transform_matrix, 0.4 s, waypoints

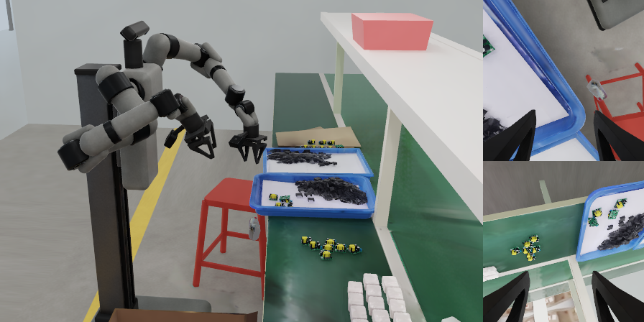R 278 -242 281, 49 22 -85, -2 97 23, 56. L 368 122 123, 2 -2 -100, -86 52 -2, 50. Camera 521 -1820 827, -9 94 -34, 100 10 0
right matrix: -0.874 -0.025 0.486 0.278 0.093 0.972 0.217 -0.242 -0.477 0.234 -0.847 0.281; gripper: 0.056
left matrix: -0.516 -0.857 0.015 0.368 -0.857 0.515 -0.019 0.122 0.008 -0.023 -1.000 0.123; gripper: 0.050

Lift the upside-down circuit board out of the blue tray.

right matrix: -0.884 -0.049 0.466 0.285 0.154 0.908 0.389 -0.230 -0.442 0.416 -0.795 0.245
left matrix: -0.838 -0.546 0.008 0.419 -0.546 0.838 -0.016 0.075 0.002 -0.017 -1.000 0.116
